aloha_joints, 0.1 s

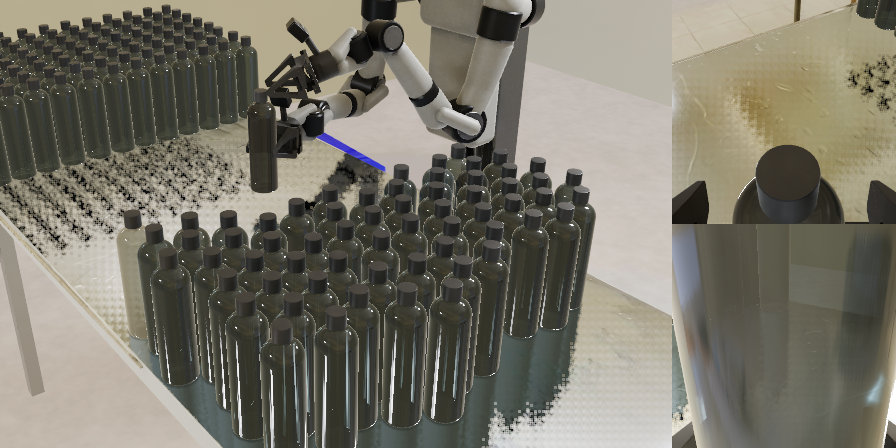R joints 5 14 -19 -114 8 11 -5, 622 -31 132, 90 44 0, 44 -90 1, 57. L joints -8 -5 -19 -135 -14 73 -26, 600 -18 267, 78 -53 -35, -56 -83 0, 60. Torso joints 692. Base. Camera 1571 1274 810, -59 -66 -47, -75 66 0
[-0.141, -0.091, -0.336, -2.349, -0.240, 1.281, -0.457, 0.67, 0.083, 0.247, -0.328, -1.985, 0.144, 0.198, -0.082, 0.63, 0.692, 0.000, 0.000, 0.000]

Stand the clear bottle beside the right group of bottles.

[-0.128, -0.035, -0.306, -2.457, -0.225, 1.346, -0.488, 0.67, 0.105, 0.252, -0.298, -2.017, 0.144, 0.198, -0.038, 0.19, 0.692, 0.000, 0.000, 0.000]
